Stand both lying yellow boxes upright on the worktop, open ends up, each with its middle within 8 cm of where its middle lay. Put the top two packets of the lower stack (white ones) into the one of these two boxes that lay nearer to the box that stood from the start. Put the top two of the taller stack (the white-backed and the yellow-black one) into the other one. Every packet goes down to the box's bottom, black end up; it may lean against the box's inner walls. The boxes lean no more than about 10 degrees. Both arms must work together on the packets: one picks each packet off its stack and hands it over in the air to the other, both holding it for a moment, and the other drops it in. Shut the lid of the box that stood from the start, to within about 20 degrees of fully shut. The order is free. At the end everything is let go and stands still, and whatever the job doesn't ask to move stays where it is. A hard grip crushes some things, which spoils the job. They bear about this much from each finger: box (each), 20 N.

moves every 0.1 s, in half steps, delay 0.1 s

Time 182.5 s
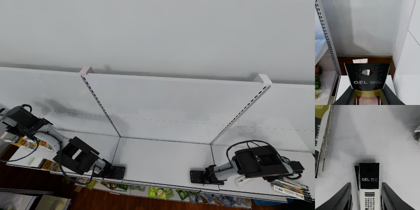C551 R660713287524597510533501406035 L313634325404526512513500599024

R526516504 L487534507497500492500
R524514502 L487536507497500492490
R520508502 L490530505498500494490
R516504501 L492524505498500496504
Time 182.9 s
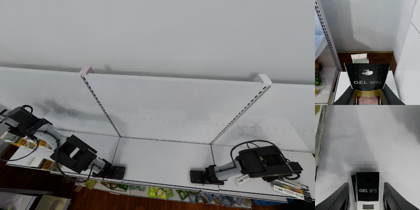C551 R662716287524597510533501406038 L311639326405530512513501599023

R514500501 L496520502
R512496501 L498522500
R510496501 L498542498500500498490
R510496501 L498568498
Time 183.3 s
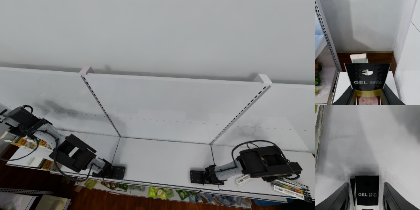C551 R662717287524597510533501406038 L310638326405528512512500599024

R510496501 L500594496498500494504
R508496501 L500598498498500494500
R506496501 L502584498497500492500
R506498500 L504574498497500492490
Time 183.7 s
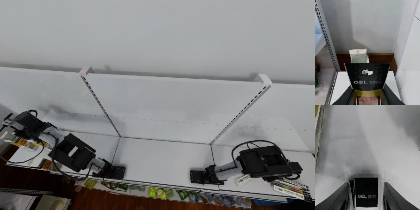C551 R663716287525596510533501406038 L309649326404527511512500599024

L504562498
L504560496498502496504
L504560496498502494500
L506558498497502492500
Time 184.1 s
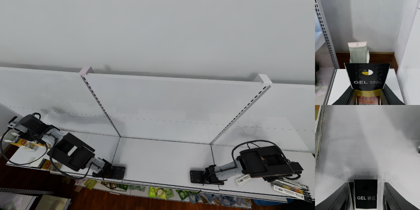C551 R664716287526596510533501406038 L309653325404526511511500599024

L506548501497502492490
L506546501498502494490
L506546501498502496504
L506552501498502494500
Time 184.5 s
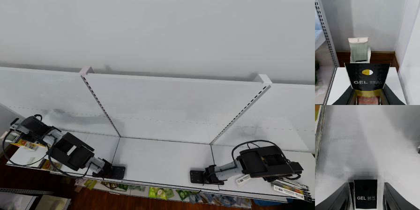C551 R664716287526596510533501406038 L308656325404525511511499599024

L508550501497502492500
L508542499497502492490
L508534499498502494490
L508530499498502494504
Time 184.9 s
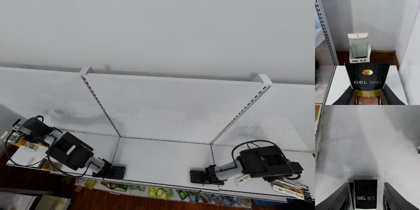C551 R664716287526596510534501406038 L308658325404526511511500599023

L508532499498502494500
L508532501498502494500
L506524501498502494490
L504512502
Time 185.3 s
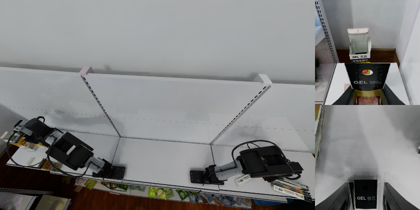C551 R664716287526596510534501406038 L309661325404528511511500599024

L502506502500502498504
L502506502
hold
L502502502500502500490
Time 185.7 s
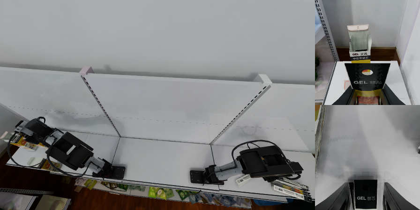C551 R664716287526596510534501406038 L309662325405528510511501599024

hold
L500500500500502500504
L500496500
L500494500
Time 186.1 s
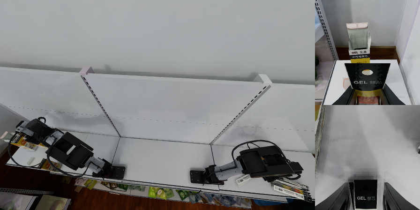C551 R664716287526596510534501406038 L309662325405529511512501599024

L500496500500500502490
L500496500
R498500500 L500496500500500502504
hold
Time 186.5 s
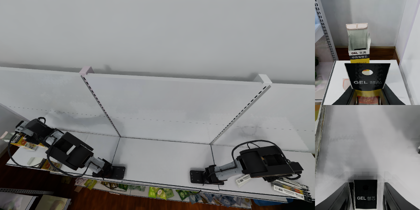C551 R664716287526596510534501406038 L309662325405528511512500599024

R496502500 L500498500500500500523
R496504500 L500498498500500500522
R496506500 L500498500500500500512
R494508500
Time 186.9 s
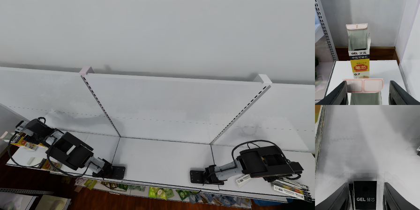C551 R664716287527596510534500406038 L309662325405528511512500599045

R492508499 L512494499
R490508499 L522490496
R490508501 L542484495
R490508501 L554474496
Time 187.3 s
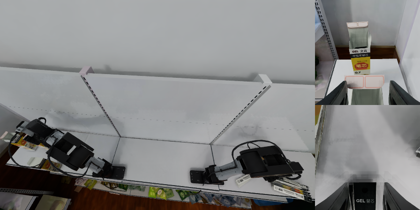C551 R665716287527596510534500406038 L313662324405529511512501599045

R490508499 L548474498
R490508499 L542476500
R490508499 L536486499
R490506501 L534490497
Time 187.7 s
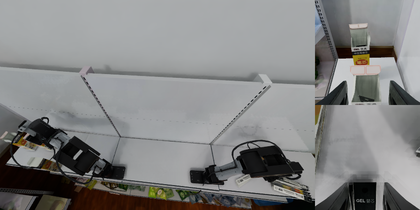C551 R664716287527596510534501406038 L318659324405529513514501599045

R492504501 L530490498
R496502500 L526490498
L522492500
L520494500
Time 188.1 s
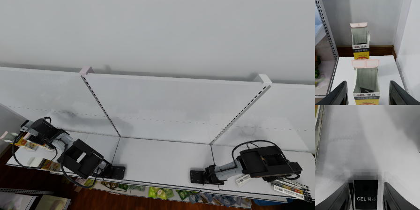C551 R663717287526596510534501406038 L322657323405528513514501599045

L522494498
L524494498
L518494499
L512496501
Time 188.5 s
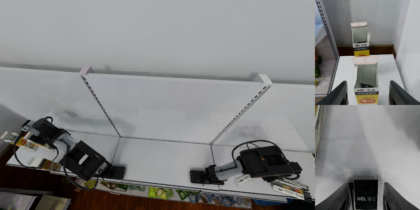C551 R663717287526596510534501406038 L324656323405528513514502599045

L508500501
L508500501
L508502501
L508500501
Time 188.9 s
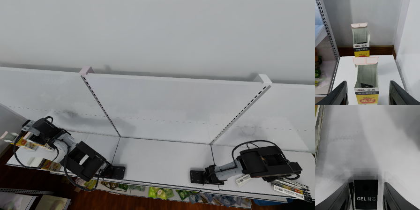C551 R663717287526596510534501406038 L325656323405528512513502599045

L506498500
L504498500
hold
hold
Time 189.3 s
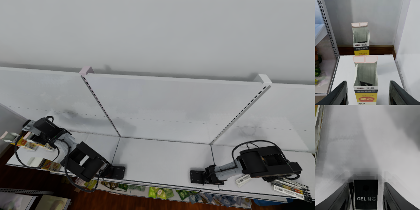C551 R663717287526596510534501406038 L325656323405528512512500599045

hold
hold
hold
R500500500
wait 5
R500502500
hold
hold
hold
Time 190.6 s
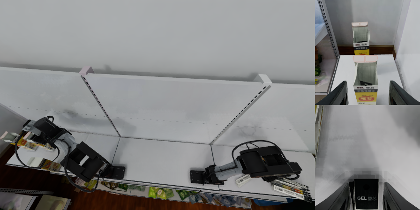C551 R663717287526596510534501406038 L325656323405528511512500599045

hold
R502500500500500500483
R502500500500500500483
R502500500500500500491
hold
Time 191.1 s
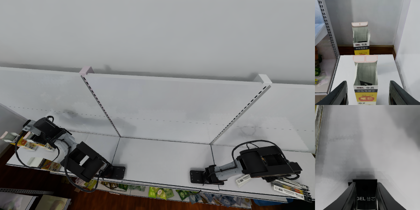C551 R663717287526596510534500406022 L325656323405528511512500599045

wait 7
R502494500500500498500
R504488500500500496500
R506482500500500494500
R508476501499500492500
R508476501499500492500
R508476501499500492500
R508478501499500492500
R508478501501500492500
R508480499501500494500
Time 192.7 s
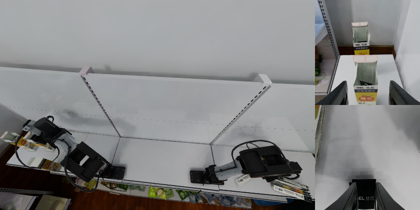C551 R664716287528596510534500406021 L325656323405528511512500599045

R504488500
R504494498
R502496498
R502498498
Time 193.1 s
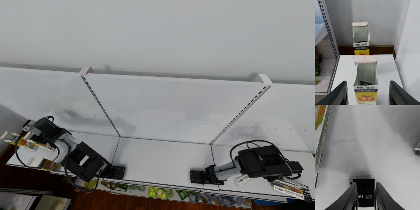C551 R664715287529595510534500406021 L325656323405528511512500599045

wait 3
R500502502498502502500
R500504502498500504517
R500504500499502506517
R502508502500502504509
R502514502
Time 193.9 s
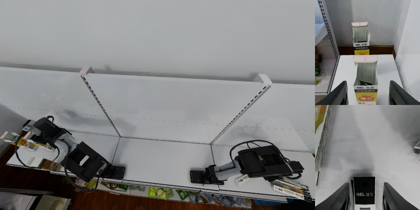C551 R664714287528596510534500406038 L325656323405528511512500599045

R500520502
R500524502
R498526500
R496528500499500506500
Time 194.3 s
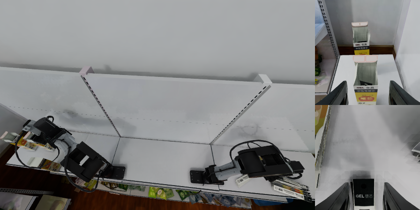C551 R665714287529595510534500406038 L325656323405528511512500599045

R492528501499500508500
R492528501499500508500
R492526501499500506500
R494526500499500506500
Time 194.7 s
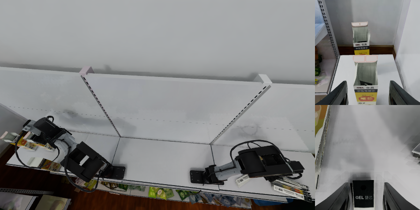C551 R665715287529595510534500406038 L325656323405528511512500599045

R492520501499500506500
R492516501
R494508500
R496506500
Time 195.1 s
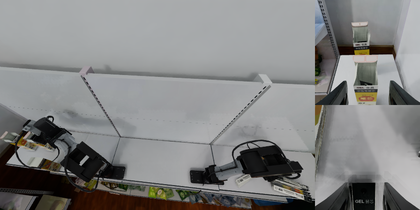C551 R664717287527596509534500406038 L325656323405528511512500599045

R496504500
R496504500
R496504500
R496504500
R496502500
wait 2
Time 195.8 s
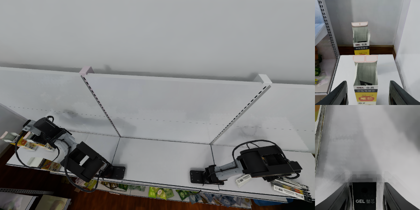C551 R664717287526596509534500406038 L325656323405528511512500599045

hold
R500500500
hold
hold
hold
hold
hold
R500500500
R500502500
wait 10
R500502500
hold
hold
hold
hold
hold
R500502500500500500483
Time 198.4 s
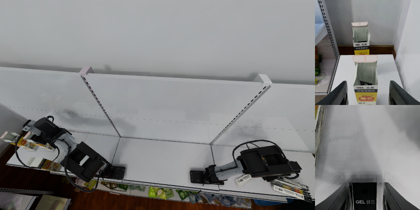C551 R664718287526596509534500406038 L325656323405528511512500599045

R500500500500500500483
R500500500500500500491
hold
hold
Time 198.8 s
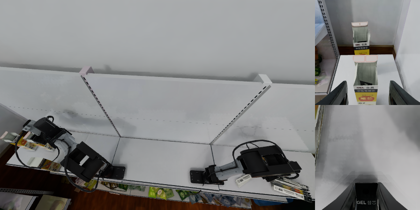C551 R664718287526596509534500406024 L325656323405528511512500599045

hold
R500500500500500500507
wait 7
R502494500502500498500
R504486500502500496500
R506480500501500494500
R510472499501500490500
R510472499501500490500
R508474499501500490500
R508476499501500492500
R508478497499500492500
R508476499499500492500
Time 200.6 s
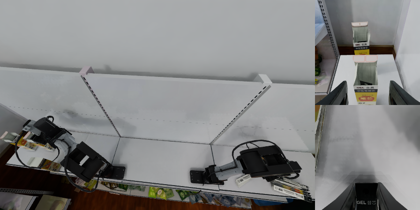C551 R664717287527596509534500406024 L325656323405528511512500599045

R508476499501500492500
R506480500501500494500
R504490500
hold
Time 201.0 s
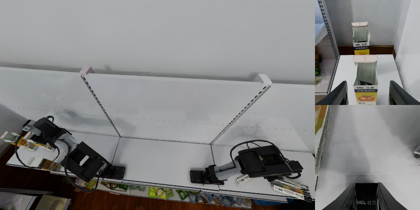C551 R665715287530595510534499406024 L325656323405528511512500599045

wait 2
R502492500500500498500 L510502503500502498500
R502484502502500496500 L519504506500506496500
R491470513504502496500 L545508514501516490533
R476460524508504495500 L564512521503524486533
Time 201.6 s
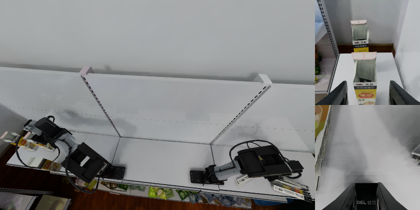C551 R665711288532594510533498406024 L330657323407533515516502599070

R455460538512506501500 L577512530505530486514
R440466549517506507500 L579512534507534485500
R438474549519508508500 L573516532507532483500
R436478552519508510500 L571518530507530483500
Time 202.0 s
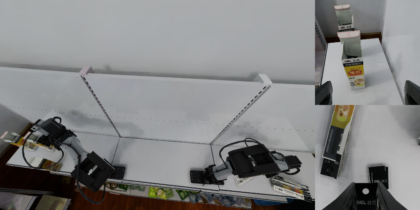C551 R656704294532594514532504405024 L343659327413540529531499595077

R430478552521508512500 L571518530507530483500
R426480552521508514500 L575520528506530481500
R447486541517508513500 L552514522507522485500
R447486539517506513500 L552512522507522485500
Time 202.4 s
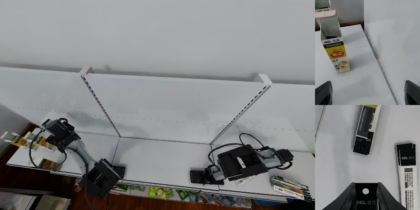C551 R646700300528594521529512405024 L354661330422547541544494590077

R435486540517506515500 L562518521505524484500
R424480547519504516500 L574518522505528484500
R445484537517504513500 L554512518507520487500
R443486535517504515500 L554514518505520486500
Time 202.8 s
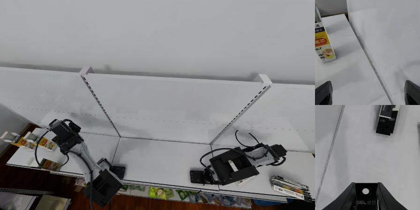C551 R637696305524593527528520406024 L363662332430550550553490584077

R431488534515502517500 L562520517504524482500
R419482541517502517500 L574520518504528482500
R443486533515502513500 L555510515505520488500
R440488529515502515500 L557512515505522486500
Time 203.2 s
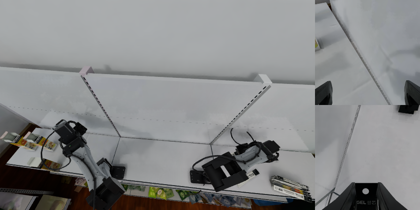C551 R627692310520592533528527408024 L373664333440554559562485577077

R428490528516500519500 L561516513504522482500
R414484531518498521500 L573516512504526480500
R438488527515500517500 L555510511505520486500
R438488523514500519500 L555510511505520486500
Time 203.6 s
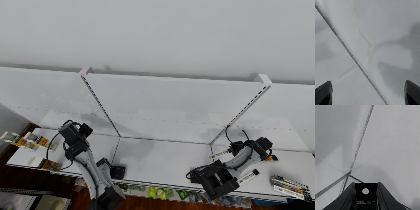C551 R615688314514590541527536411024 L384666334453558567570479568077

R426490522514496521500 L561514509504522482500
R414484523516494521500 L573516508504526480500
R436488521513496517500 L555510507505520484500
R435490517512496519500 L555510507505520484500
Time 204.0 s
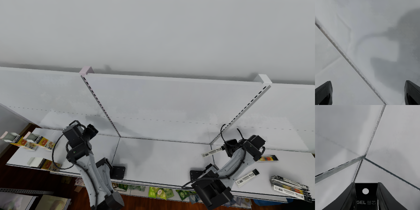C551 R604684317508587548530544415024 L394667335466560573576472559077

R425490514512492521500 L561512507502522482500
R411488513512490525500 L571514506504526480500
R433490512512492519500 L553510506505520484500
R433488510512490521500 L554510501502520482500
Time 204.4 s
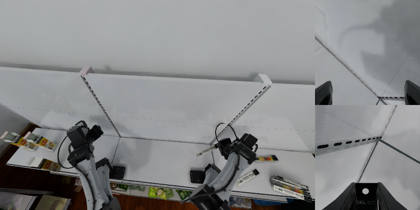C551 R592681318499584554532552421024 L403669335479560577580466549077

R424490506510486523500 L562510501502524480500
R410486505512482525500 L572510502502528480500
R408484504512480525500 L576508500504530478500
R408484500510478527500 L580510497502532476500
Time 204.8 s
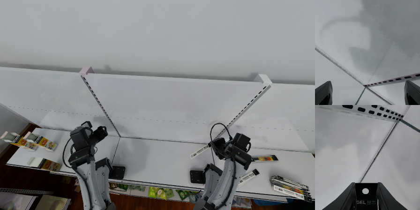C551 R578678319486579560539560431024 L414670335497560580584458535077

R421486497508482525500 L568508496502526476500
R421486493508478525500 L574508496502530474500
R417482491510474525500 L582508493500534472500
R435486495506480522500 L568506492500528478500
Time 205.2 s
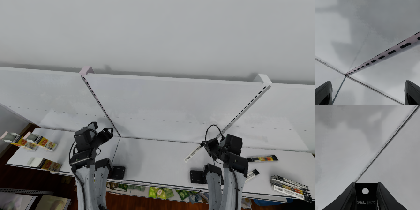C551 R567675318471572563543568441024 L424671334515559580584450521077

R437484491506478522500 L571504490498530476500
R431484490508472521500 L577502488498532474500
R423476486512464523500 L589500485498538470500
R422476484510464523500 L589494485499540468500
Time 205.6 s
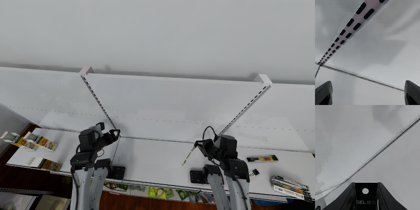C551 R556671316454563562547577456024 L437671332536556574581441505077

R424474484510464521500 L589492481497540468500
R424474482512464521500 L588490477497542468500
R430474484512468519500 L588488473495542468500
R437476487511470517500 L586486471493542468500
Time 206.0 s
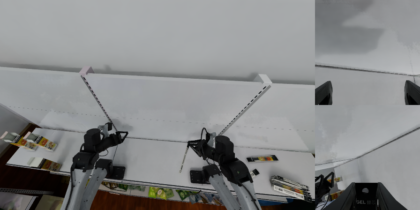C551 R540663313429547553544588482024 L453669329563547562568429483077

R439476491513474517500 L586484467492542471500
R437476491517474515500 L585484465490542471500
R437474489519474514500 L581486461488542473500
R437474493519478514500 L577488459486542473500
